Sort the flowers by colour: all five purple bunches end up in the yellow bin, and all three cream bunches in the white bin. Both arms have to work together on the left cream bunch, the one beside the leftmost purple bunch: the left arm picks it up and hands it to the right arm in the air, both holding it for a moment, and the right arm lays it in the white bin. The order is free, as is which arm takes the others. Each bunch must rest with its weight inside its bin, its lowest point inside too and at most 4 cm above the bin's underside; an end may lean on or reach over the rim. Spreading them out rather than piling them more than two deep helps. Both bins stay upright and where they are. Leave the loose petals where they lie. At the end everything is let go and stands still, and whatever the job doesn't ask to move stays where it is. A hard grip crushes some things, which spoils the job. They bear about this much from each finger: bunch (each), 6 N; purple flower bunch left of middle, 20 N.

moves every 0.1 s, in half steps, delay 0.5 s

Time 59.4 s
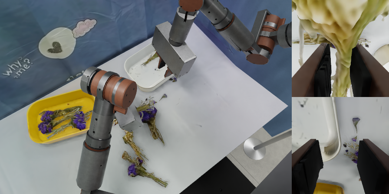C567 R511667334481598492548503412031e586644343 L493673311525596511459500591015e469649242

hold
hold
R492518499e502504496
R478554497e513512492
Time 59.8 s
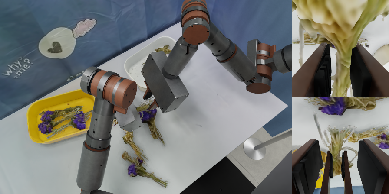C567 R504663315470594485543499410031e584647326 L493673311525596511459500591015e469649242

R478564495e515514492
R493534495e509508495
R500506498
hold
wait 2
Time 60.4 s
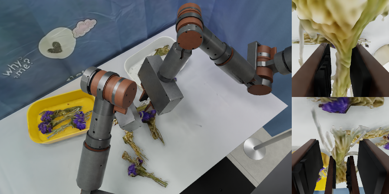C567 R500671315469594485542499409031e585648325 L493673311525596511459500591015e469649242

R500500500500500500482
R500500500500500500482
R500500500500500500493
hold
hold
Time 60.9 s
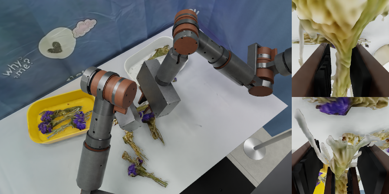C567 R500672315470594484542499409031e586648325 L493673311525596511459500591015e469649242

hold
hold
hold
hold
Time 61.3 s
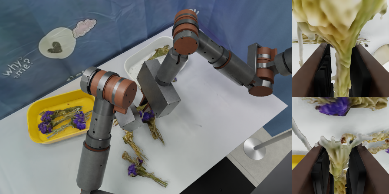C567 R500672315470594484543499410015e586648325 L493673311525596512458500591015e469649242

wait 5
L500500500500500500516
L500498500500500500516
L494472497e461484509
L487448494e445472517
L476440495
L483438494
L492466499e474480511
L498490502e477490503
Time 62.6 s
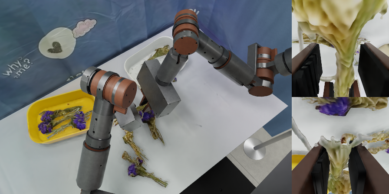C567 R500672315470594484543499410015e586648325 L492671310525596511458501591030e467647243

hold
hold
hold
R504504513e501502506
